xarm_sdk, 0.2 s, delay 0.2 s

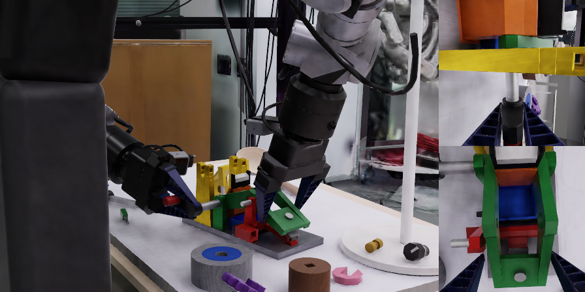R 305 -71 61, -9 40 -91, 98 22 0, 80. L 189 13 60, 44 -82 -36, 8 -36 93, 24. Camera -261 -909 385, 47 86 -21, 88 -48 0
right.set_servo_cartesian([305.3, -70.6, 60.6, -180.0, -24.1, 102.7])
right.set_gripper_position(656)
left.set_servo_cartesian([188.5, 13.4, 59.6, 111.3, -5.2, 25.9])
left.set_gripper_position(197)

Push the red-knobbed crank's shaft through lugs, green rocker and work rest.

right.set_servo_cartesian([305.3, -70.7, 60.6, -180.0, -24.1, 102.6])
right.set_gripper_position(658)
left.set_servo_cartesian([198.9, 14.3, 59.5, 110.2, -4.7, 26.0])
left.set_gripper_position(0)
